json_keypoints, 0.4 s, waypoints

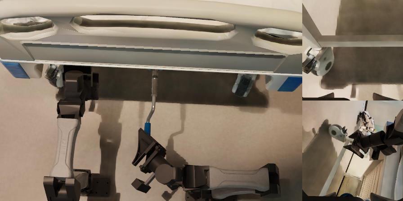R 140 12 339, 66 71 -24, -1 32 95, 65. L 333 252 227, 74 2 -67, 0 -100 -2, 74. Camera -201 -25 1618, 34 2 -94, 5 -100 0
{"right": {"points": [60.7, -73.4, 367.6, 140.1, -1.4, 299.0, 139.6, 25.8, 379.4]}, "left": {"points": [244.3, 249.7, 307.8, 333.4, 204.8, 226.2, 333.1, 298.5, 228.2]}}

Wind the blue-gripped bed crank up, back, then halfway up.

{"right": {"points": [61.0, -120.2, 377.2, 140.2, -52.7, 301.3, 139.6, -18.8, 388.8]}, "left": {"points": [244.4, 249.7, 307.8, 333.4, 204.8, 226.1, 333.1, 298.5, 228.1]}}
